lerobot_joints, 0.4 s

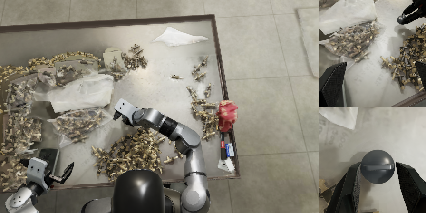R joints -82 -16 52 25 70 65 -7, 338 76 44, 32 47 -82, 82 -57 -1, 39. L joints 37 64 100 -38 -59 85 -64, 161 272 206, 73 -33 -60, -39 -92 3, 82. Camera 61 -49 985, 31 -1 -95, -7 -100 -1
{"right_j1.pos": -82.4, "right_j2.pos": -15.5, "right_j3.pos": 51.6, "right_j4.pos": 24.9, "right_j5.pos": 70.5, "right_j6.pos": 65.5, "right_j7.pos": -6.7, "right_grip.pos": 48, "left_j1.pos": 36.6, "left_j2.pos": 63.7, "left_j3.pos": 100.5, "left_j4.pos": -37.7, "left_j5.pos": -58.8, "left_j6.pos": 85.3, "left_j7.pos": -63.8, "left_grip.pos": 100}

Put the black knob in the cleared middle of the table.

{"right_j1.pos": -80.5, "right_j2.pos": -26.8, "right_j3.pos": 51.6, "right_j4.pos": 31.1, "right_j5.pos": 67.5, "right_j6.pos": 61.7, "right_j7.pos": 0.6, "right_grip.pos": 0, "left_j1.pos": 36.6, "left_j2.pos": 63.7, "left_j3.pos": 100.5, "left_j4.pos": -37.7, "left_j5.pos": -58.8, "left_j6.pos": 85.3, "left_j7.pos": -63.8, "left_grip.pos": 100}
